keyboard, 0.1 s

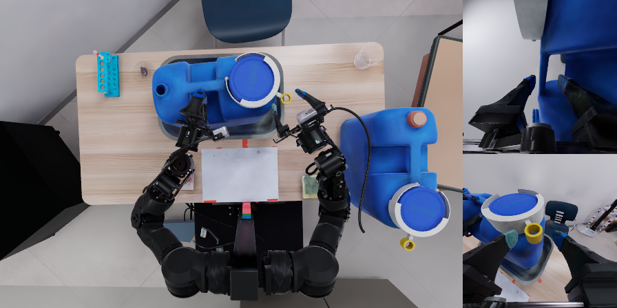R 103 802 122, -50 24 83, 86 0 52, 63. L -114 818 140, 26 7 96, 0 100 -7, 39. Camera 1214, -4 100 -3, 100 4 0

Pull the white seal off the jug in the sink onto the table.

R> x1 L> w1 x1
